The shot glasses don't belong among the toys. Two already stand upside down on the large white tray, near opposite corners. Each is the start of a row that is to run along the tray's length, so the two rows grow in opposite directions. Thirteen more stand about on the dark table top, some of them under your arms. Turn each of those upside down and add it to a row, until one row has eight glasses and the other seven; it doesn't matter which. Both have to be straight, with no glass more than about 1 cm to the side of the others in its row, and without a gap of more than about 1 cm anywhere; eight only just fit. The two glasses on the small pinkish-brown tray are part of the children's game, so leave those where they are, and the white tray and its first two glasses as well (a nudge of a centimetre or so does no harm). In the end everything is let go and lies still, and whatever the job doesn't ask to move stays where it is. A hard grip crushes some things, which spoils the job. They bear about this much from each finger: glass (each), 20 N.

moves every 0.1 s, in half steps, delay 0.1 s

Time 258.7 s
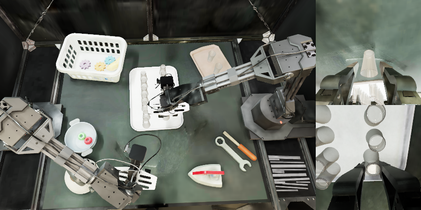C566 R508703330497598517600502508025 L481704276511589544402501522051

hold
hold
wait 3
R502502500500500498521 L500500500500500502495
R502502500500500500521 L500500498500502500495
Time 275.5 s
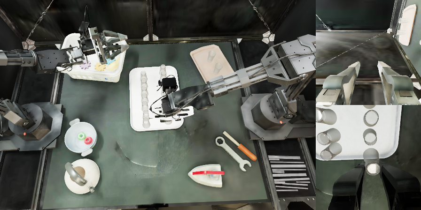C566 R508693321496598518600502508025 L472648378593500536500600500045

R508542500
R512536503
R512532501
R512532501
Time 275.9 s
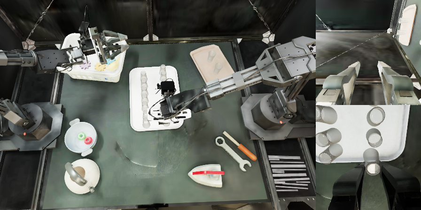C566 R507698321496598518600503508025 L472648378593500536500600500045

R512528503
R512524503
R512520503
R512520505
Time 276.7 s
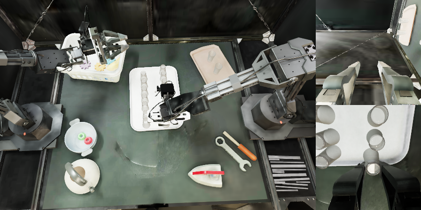C566 R507701321496598518600503508025 L472648378593500536500600500045

R514516507
R514514507
R514512505
R516512505500502494500
R514512505
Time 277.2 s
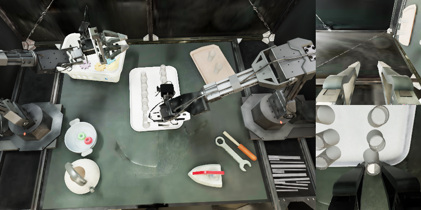C566 R507702321496598518600503508025 L472648378593500536500600500045

R512510505
R508506504
R506504502
hold
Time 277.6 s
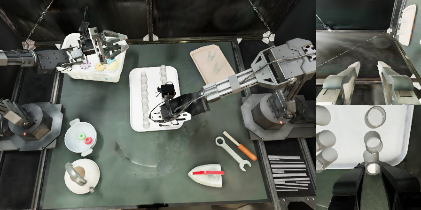C566 R508703321497598518600501508025 L472648378593500536500600500045

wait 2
R502500500500500498521
R502500502500500500521
R498464500500500500513
R496428502
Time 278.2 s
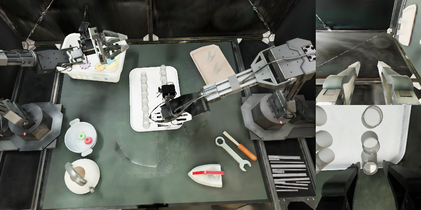C566 R510703321500598518600498507045 L472648378593500536500600500045

R500386502
R504364500500498508500
R530366499500498508500
R556378498500498508500
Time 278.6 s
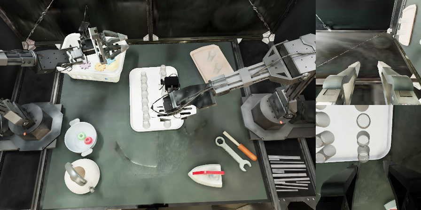C566 R514685322501598519600498506045 L472648378593500536500600500045

R570410497498498506500
R576442495
R576460495
R550474494
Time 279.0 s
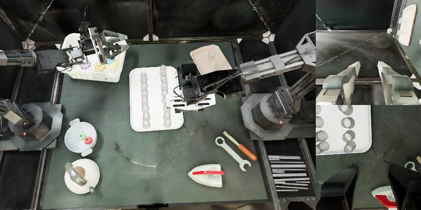C566 R527673323499598518600500506045 L472648378593500536500600500045

R552484494
R560492497
R560492499
R550494496
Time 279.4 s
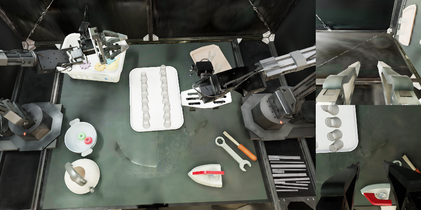C566 R537671323499598518600500507045 L472648378593500536500600500045

R532496495
R526500495
R524502497
R522502497
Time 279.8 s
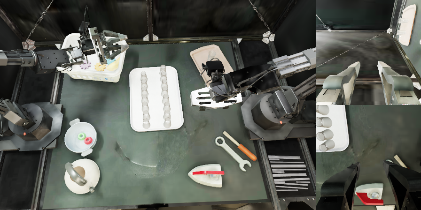C566 R544671323499598517600500507045 L472648378593500536500600500045

R516502497
R514502495
R512502495
R514502495
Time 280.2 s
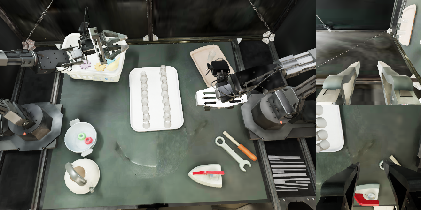C566 R547672324499598518600500507045 L472648378593500536500600500045

R512502497
R506502494
R500502494
R498500494
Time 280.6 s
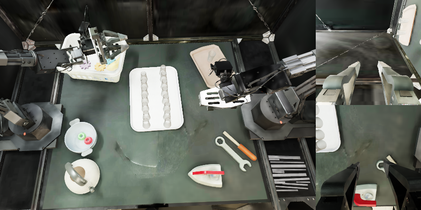C566 R549672324499598518600500507045 L472648378593500536500600500045

R498500496
R496500496
R496500496
R496500498
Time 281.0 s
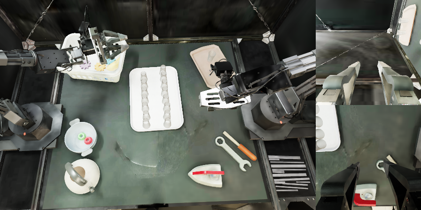C566 R549672323498598517600501507045 L472648378593500536500600500045

hold
hold
hold
hold
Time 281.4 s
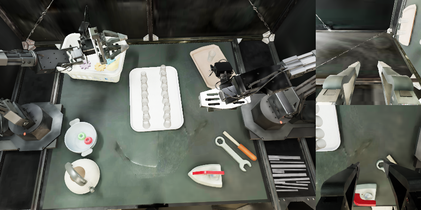C566 R549672323498598518600500507045 L472648378593500536500600500045

hold
hold
hold
hold
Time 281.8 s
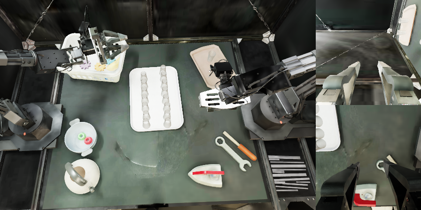C566 R549672323498598518600500507045 L472648378593500536500600500045

hold
hold
hold
hold
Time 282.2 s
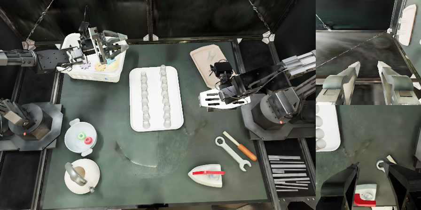C566 R549672323498598518600500507045 L472648378593500536500600500045

done
